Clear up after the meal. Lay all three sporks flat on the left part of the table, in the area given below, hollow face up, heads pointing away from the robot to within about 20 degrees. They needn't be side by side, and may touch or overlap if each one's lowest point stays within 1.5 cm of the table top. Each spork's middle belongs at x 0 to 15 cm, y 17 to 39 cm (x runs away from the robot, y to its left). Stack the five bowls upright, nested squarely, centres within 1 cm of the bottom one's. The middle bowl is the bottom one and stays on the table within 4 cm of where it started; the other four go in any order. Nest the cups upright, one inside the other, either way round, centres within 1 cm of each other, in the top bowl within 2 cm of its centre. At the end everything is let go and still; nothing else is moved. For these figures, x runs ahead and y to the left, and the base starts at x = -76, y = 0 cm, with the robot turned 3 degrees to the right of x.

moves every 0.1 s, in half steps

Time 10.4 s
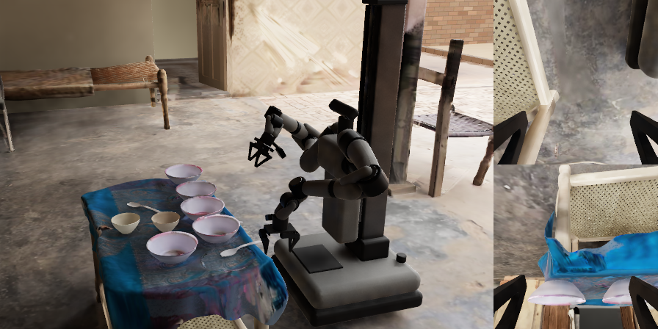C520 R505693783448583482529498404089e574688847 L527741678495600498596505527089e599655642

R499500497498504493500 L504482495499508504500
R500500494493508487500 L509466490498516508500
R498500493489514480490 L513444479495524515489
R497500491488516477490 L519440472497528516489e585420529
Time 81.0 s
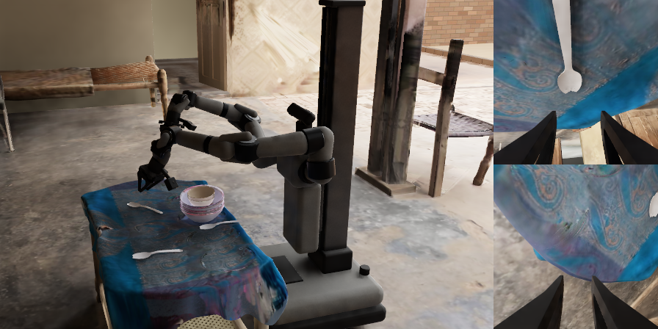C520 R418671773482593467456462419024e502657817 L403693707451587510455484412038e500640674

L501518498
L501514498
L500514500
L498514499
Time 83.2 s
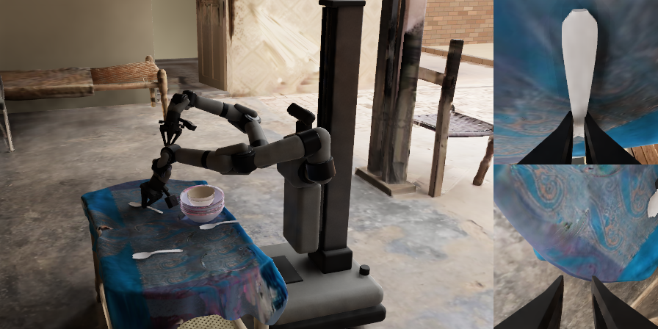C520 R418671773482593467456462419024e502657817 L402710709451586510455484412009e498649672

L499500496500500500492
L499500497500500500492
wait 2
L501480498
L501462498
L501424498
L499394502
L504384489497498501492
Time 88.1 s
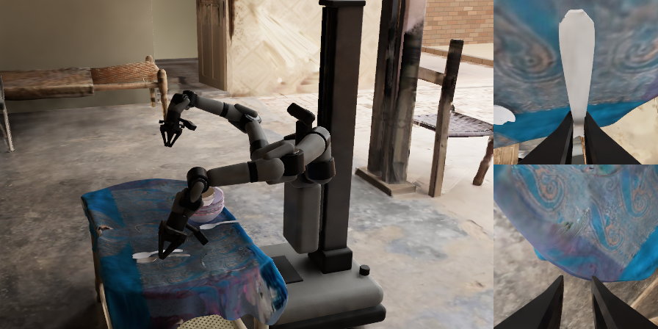C520 R418671773482593467456462419024e502657817 L436701598459587471532484407009e532637631

L505524478
L502526494
L497524503
L499524504
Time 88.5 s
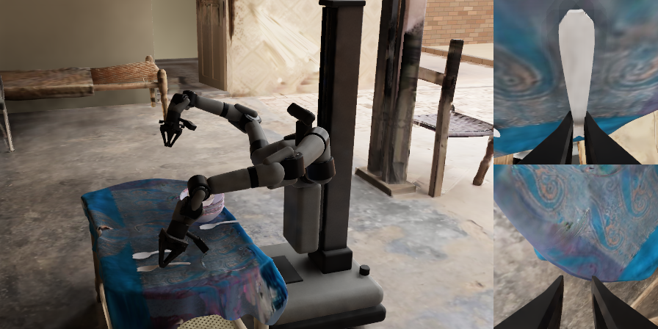C520 R418671773482593467456462419024e502657817 L436706595459586470534484407009e532639630

L499520504
L499514504
L499504502500500500518
L499498502500500500518
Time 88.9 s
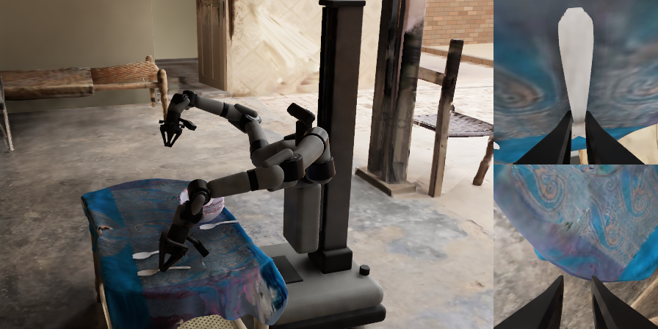C520 R418671773482593467456462419024e502657817 L436710595459587471534485407018e532640630

L497496503500502500514
L499496502
L499496502
L499496502
L499496502
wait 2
L499478504
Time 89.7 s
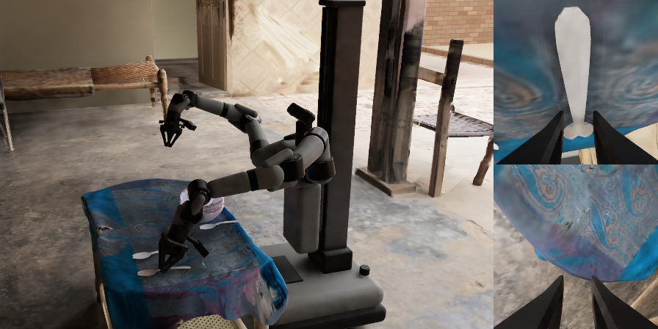C520 R418671773482593467456462419024e502657817 L437709595460587470534484407025e532640630

L499458504
L513450525
L524450545503500503500
L527462546
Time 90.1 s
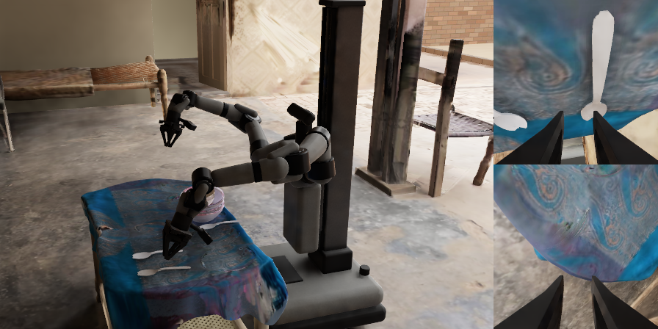C520 R418671773482593467456462419024e502657817 L439702603459587473532486406025e537635630

L530474539501498503500
L536482547503498503500
L537486557
L522486530
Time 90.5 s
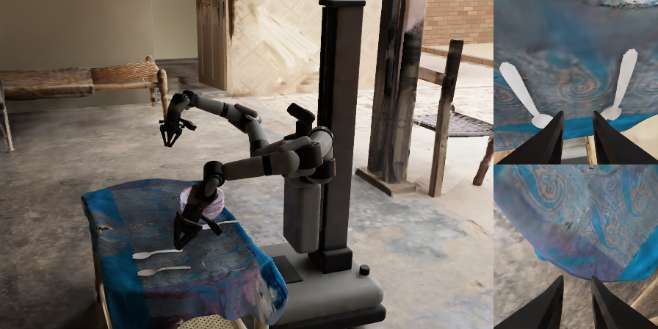C520 R418671773482593467456462419024e502657817 L446700614459588475531488406025e546630629

L522486532501498504500
L531488543503498505500
L540488561506500502500
L521486534
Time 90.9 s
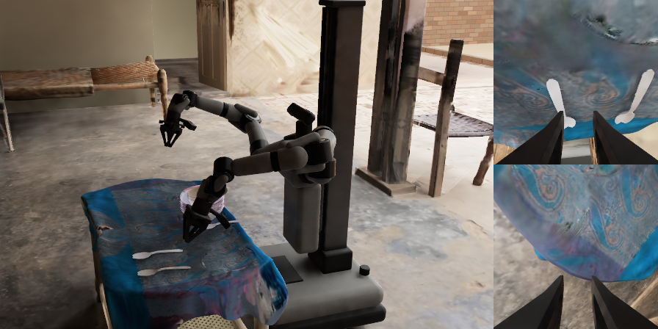C520 R418671773482593467456462419024e502657817 L452699624457588478531491405025e552628630

L520486531
L530490545501498503500
L537490564506502502500
L521486534
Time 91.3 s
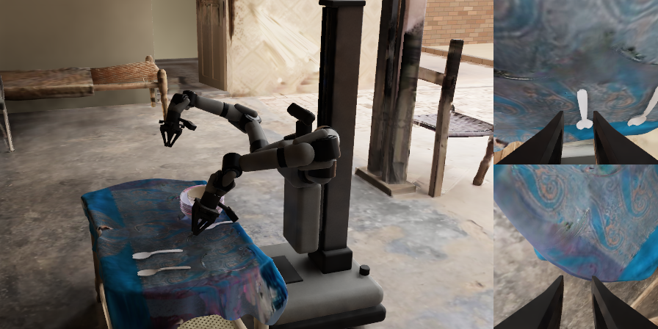C520 R418671773482593467456462419024e502657817 L458698635457588480529493405025e558625631

L522488530
L530490545501496503500
L536490566503500503500
L520488536
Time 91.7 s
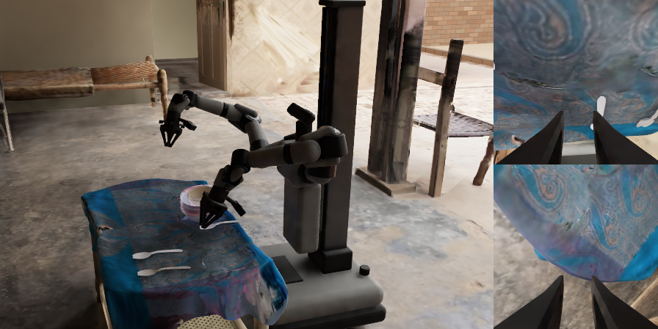C520 R418671773482593467456462419024e502657817 L463697645455588482529495405025e564624632

L522488530502498501500
L531490543504498501500
L537490564
L522490536
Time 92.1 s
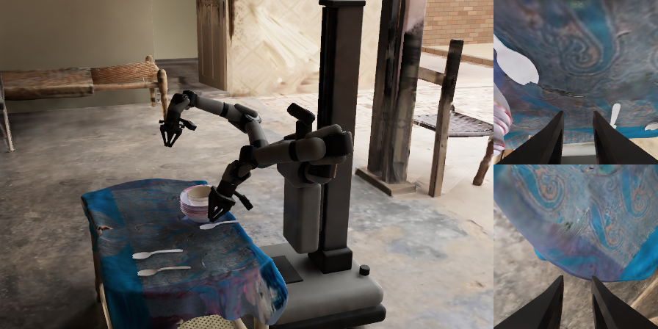C520 R418671773482593467456462419024e502657817 L469696655455588484528497404025e568623633

L521490534503498503505
L530490545503496503505
L539492564504500501500
L522490536
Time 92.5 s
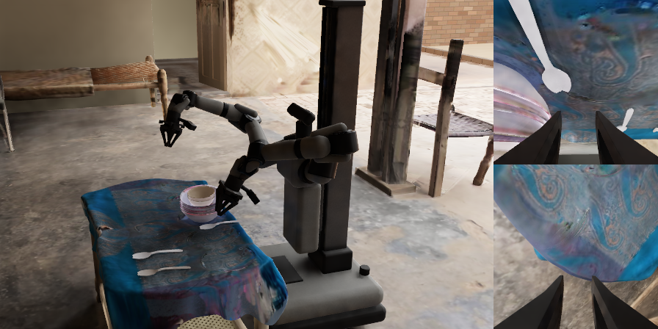C520 R418671773482593467456462419024e502657817 L475695665454588486528499404029e572622634

L521492527502498501500
L522492532
L524494543504500501500
L520494531
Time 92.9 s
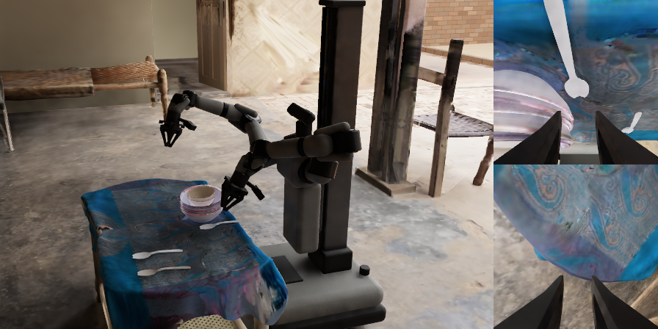C520 R418671773482593467456462419024e502657817 L479694672453587488528501404029e574622635

L516496522
L508494513
L506504506e502486513
L503510503e502486515
